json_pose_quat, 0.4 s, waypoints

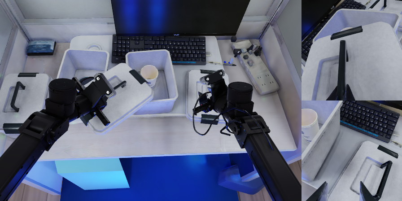R 404 -223 173, 78 29 -56, 40 -92 7, 35. L 377 102 220, 64 -58 -50, -75 -60 -27, 7. Camera 1 -3 863, 48 -4 -88, -3 -100 3
{"right": {"position": [0.404, -0.223, 0.173], "rotation": [0.065, -0.861, -0.195, -0.465], "gripper": 0.035}, "left": {"position": [0.377, 0.102, 0.220], "rotation": [0.104, 0.748, -0.436, 0.490], "gripper": 0.007}}

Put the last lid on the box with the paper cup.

{"right": {"position": [0.422, -0.280, 0.124], "rotation": [-0.016, -0.892, 0.023, -0.452], "gripper": 0.036}, "left": {"position": [0.397, 0.177, 0.216], "rotation": [-0.043, 0.838, -0.202, 0.505], "gripper": 0.000}}
